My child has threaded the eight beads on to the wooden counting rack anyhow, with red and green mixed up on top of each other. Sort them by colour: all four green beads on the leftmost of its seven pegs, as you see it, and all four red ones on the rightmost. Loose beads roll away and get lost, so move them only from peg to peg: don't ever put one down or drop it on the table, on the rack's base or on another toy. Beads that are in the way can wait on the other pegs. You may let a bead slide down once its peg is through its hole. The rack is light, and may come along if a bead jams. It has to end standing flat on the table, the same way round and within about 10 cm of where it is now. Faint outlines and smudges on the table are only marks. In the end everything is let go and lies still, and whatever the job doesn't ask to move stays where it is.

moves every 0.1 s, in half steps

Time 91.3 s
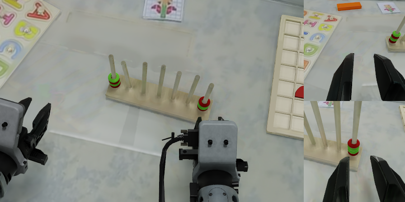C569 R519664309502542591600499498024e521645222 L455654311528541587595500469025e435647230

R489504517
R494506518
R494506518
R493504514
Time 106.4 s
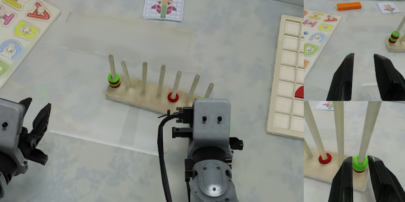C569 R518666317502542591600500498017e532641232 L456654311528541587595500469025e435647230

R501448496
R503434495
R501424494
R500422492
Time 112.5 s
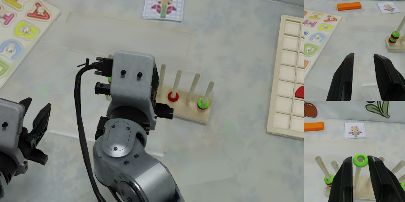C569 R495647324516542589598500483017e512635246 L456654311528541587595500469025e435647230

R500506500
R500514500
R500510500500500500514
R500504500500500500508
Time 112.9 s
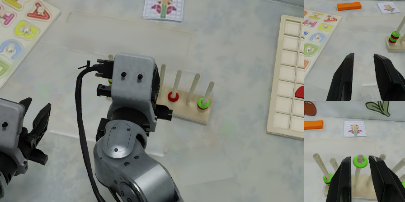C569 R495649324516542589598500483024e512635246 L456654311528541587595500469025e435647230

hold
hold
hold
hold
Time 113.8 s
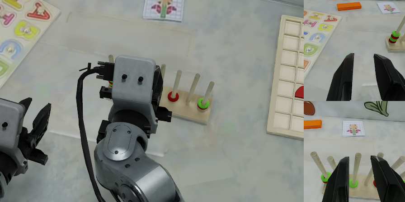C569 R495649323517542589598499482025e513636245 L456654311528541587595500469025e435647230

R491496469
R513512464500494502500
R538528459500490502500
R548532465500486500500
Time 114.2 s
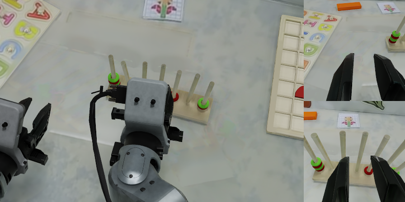C569 R500654317515543589599498485025e519640240 L456654311528541587595500469025e435647230

R543530470502484502500
R545532474503484503500
R550532477503486505500
R544528484501488506500
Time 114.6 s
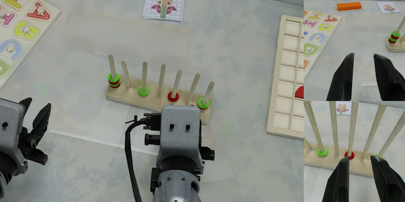C569 R509661312507543590600497494025e530642232 L456654311528541587595500469025e435647230

R539526491501490506500
R536522496503494503500
R536522496500496502500
R530518497
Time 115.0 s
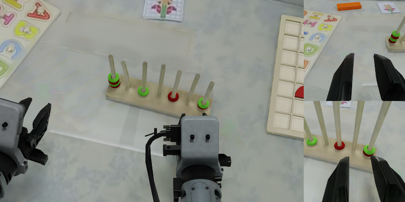C569 R514666310500543590600499500025e535641228 L456654311528541587595500469025e435647230

R528514498500498502500
R524510499
R520508506
R515508511
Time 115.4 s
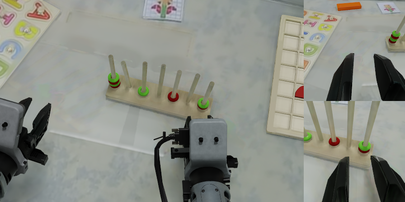C569 R516668310498543590600500502025e536641227 L456654311528541587595500469025e435647230

R514508515
R512504518
R511502512
R512502508
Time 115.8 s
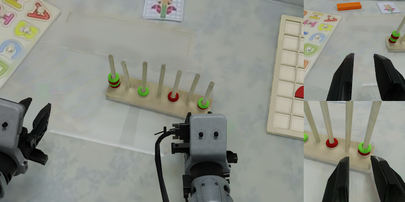C569 R516669312498543590600500502025e536641229 L456654311528541587595500469025e435647230

R511498504
R511496504
R509496504
R509496504
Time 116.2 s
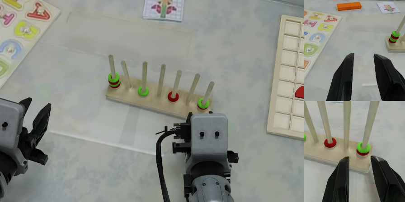C569 R517669312499543590600500501025e536641229 L456654311528541587595500469025e435647230

R509496502
R506498501
hold
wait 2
R502500508
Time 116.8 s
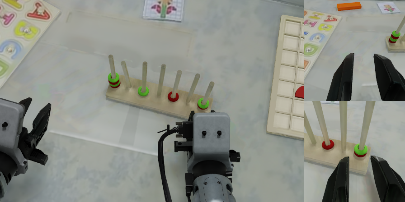C569 R517669313499543590600500500025e536641229 L456654311528541587595500469025e435647230

R503502516
R503504522
R501508524
R500506520
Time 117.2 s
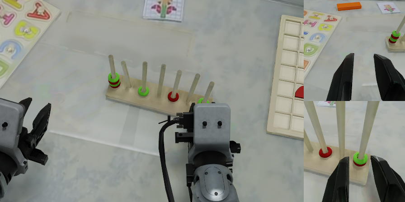C569 R518669317500542591600500500025e535640232 L456654311528541587595500469025e435647230

R501506514
R499504506
R498502502
R498500502500500500485
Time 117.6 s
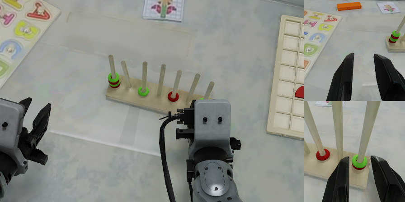C569 R518669318500543590600500500022e534640233 L456654311528541587595500469025e435647230

R498500502500500500485
R498500500500500500492
R498500500500500500493
R498500500500500500493
hold
R500486498
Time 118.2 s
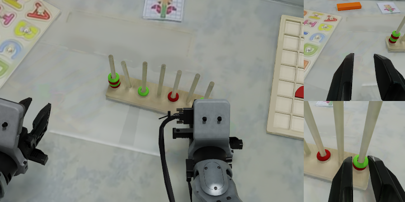C569 R518669318500543590600500500018e535640233 L456654311528541587595500469025e435647230

R501470496
R501444496
R501428494
R501416494
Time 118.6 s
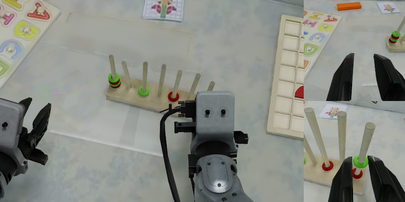C569 R518659318501542591600499500017e537639234 L456654311528541587595500469025e435647230

R500414492
R502424491
R502432491
R497454495
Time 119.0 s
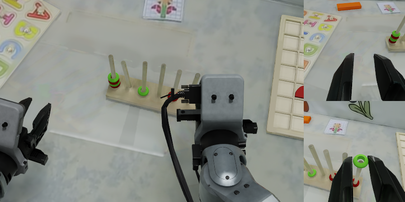C569 R518645317500541591600499500017e537637238 L456654311528541587595500469025e435647230

R493472497
R465492508498506502490
R440498517498512502490
R452506515498510498490
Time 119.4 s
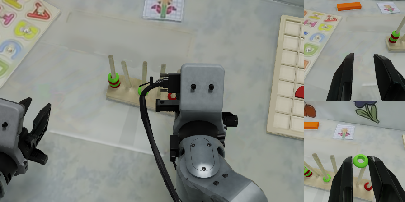C569 R511642319502542591600502497017e531636243 L456654311528541587595500469025e435647230

R460506515499514494490
R454506516499514496490
R450504515500510498490
R466508512499510496490
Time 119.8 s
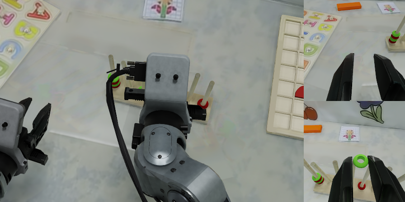C569 R503642322509542590599501490017e523636246 L456654311528541587595500469025e435647230

R470510511499508496490
R468508511500506498490
R475508508500506498490
R479506507
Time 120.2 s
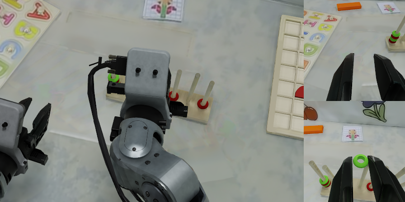C569 R498644324513542590599501486017e518635248 L456654311528541587595500469025e435647230

R480504504500504498490
R482502504e478496501
R482506504
R489508505500502498490
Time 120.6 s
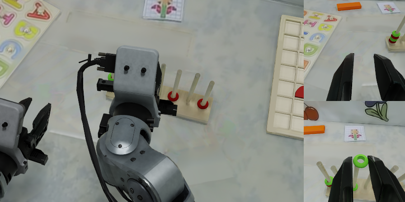C569 R496644324515543589599500483017e514634248 L456654311528541587595500469025e435647230

R490510502
R490504502
R492500502
R492498500
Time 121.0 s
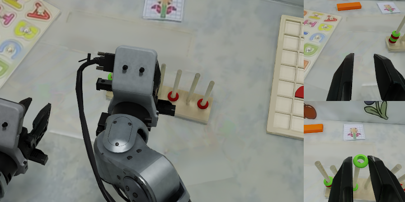C569 R495646325516543589598500482017e514634248 L456654311528541587595500469025e435647230

R491498498
R491496498
R491496498
R492498500
R494498499
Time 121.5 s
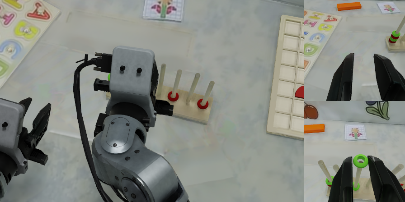C569 R494645325515543589599500483017e513634248 L456654311528541587595500469025e435647230

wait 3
R502500502
R504502501
R504502501
R504504499
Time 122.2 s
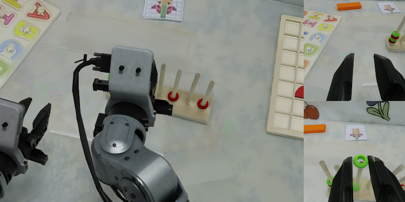C569 R494645325515542589599500484017e513634248 L456654311528541587595500469025e435647230

R504504499
R504504499
R504504501
R506506501
R504506499
R502508500
R502506500
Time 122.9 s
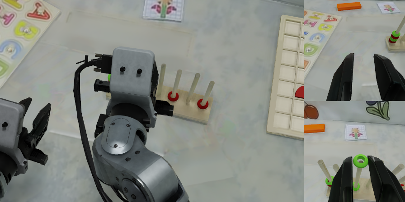C569 R495646325515542589599500483017e514634248 L456654311528541587595500469025e435647230

R502508500
R502508500
R502510500
R502508500
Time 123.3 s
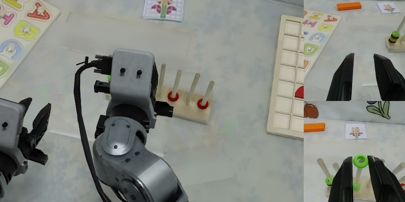C569 R494647325515542589599500483017e514634248 L456654311528541587595500469025e435647230

R502506500
R502504500
R502504500
hold
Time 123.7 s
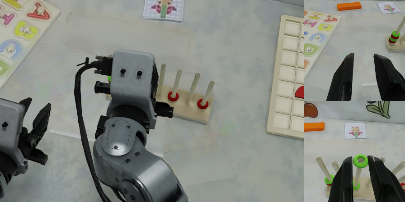C569 R495647325515542589599500483017e514634248 L456654311528541587595500469025e435647230

hold
R500506500
R500512500
R500510500502500500514
R500504500502500500508
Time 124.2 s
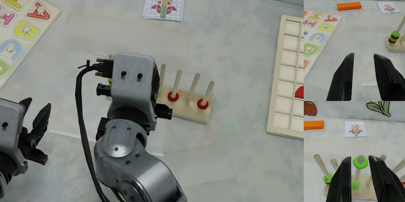C569 R495649325515542589599500483023e514635247 L456654311528541587595500469025e435647230

hold
hold
hold
hold
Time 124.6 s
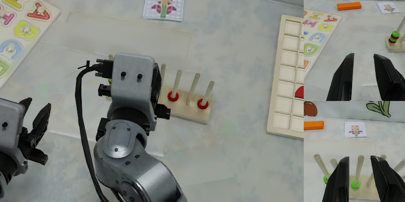C569 R495649325515542589599500483025e514635247 L456654311528541587595500469025e435647230

hold
R496500482
R494500464
R507520457
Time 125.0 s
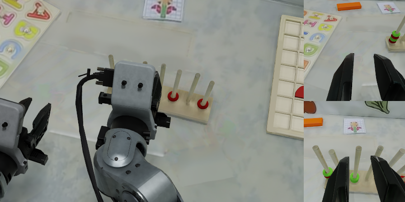C569 R495651321516543589598500483025e514637244 L456654311528541587595500469025e435647230

R518538459502500500500
R515532474
R515532482
R521540485
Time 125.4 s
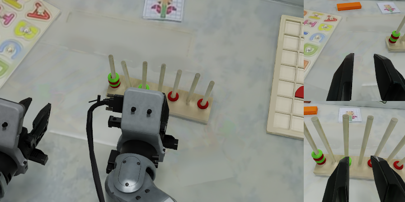C569 R499658315516543589598499482025e518641238 L456654311528541587595500469025e435647230

R524540487
R517534492500502502500
R516532497
R518532498
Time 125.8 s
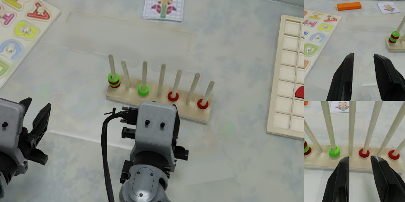C569 R502665314517542589598500481025e520642235 L456654311528541587595500469025e435647230

R514528499
R512524499
R510520498
R507514503
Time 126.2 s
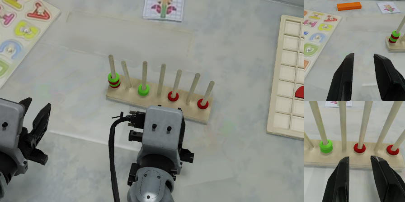C569 R504668314517542589598500481025e521642234 L456654311528541587595500469025e435647230

R504512509
R503510514
R503508514
R502506510
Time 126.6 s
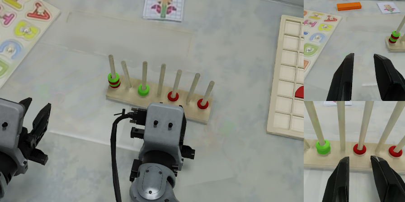C569 R505670316517543589598500482025e521642235 L456654311528541587595500469025e435647230

R501504506
hold
hold
hold
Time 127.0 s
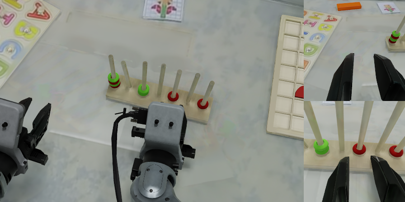C569 R505671316517543589598500481025e520642236 L456654311528541587595500469025e435647230

hold
hold
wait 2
R501500506
R503500514
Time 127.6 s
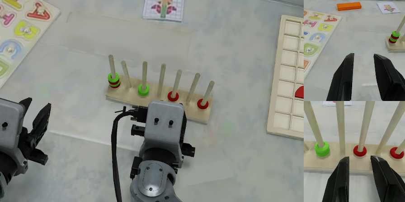C569 R505670317517542589598500481025e520641237 L456654311528541587595500469025e435647230

R504502520
R505506521
R506508517
R505508511
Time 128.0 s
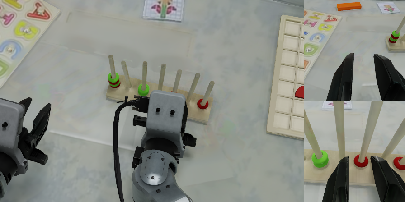C569 R506671321517542589598500481025e519640240 L456654311528541587595500469025e435647230

R503506505
hold
R500502500500500500485
R500500500500500500485
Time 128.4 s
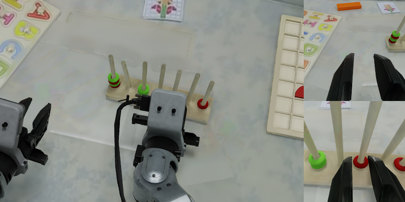C569 R506671321517542589598500481018e519640240 L456654311528541587595500469025e435647230

R500500500500500500492
R500500500500500500493
R500500500500500500493
R500500500500500500493
R502484500
R502468498
R502440498
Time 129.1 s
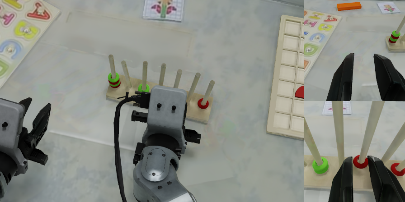C569 R506667322517541590598499481017e520640240 L456654311528541587595500469025e435647230

R503426497
R507412496
R507408496
R507416496
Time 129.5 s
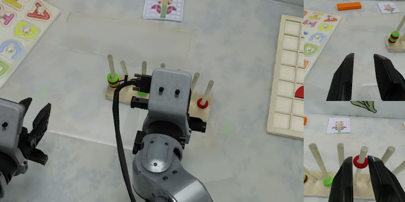C569 R507651322517541590598499481017e522638242 L456654311528541587595500469025e435647230

R507428496
R511452495498498500490
R515472493498496500490
R528490488498488500490
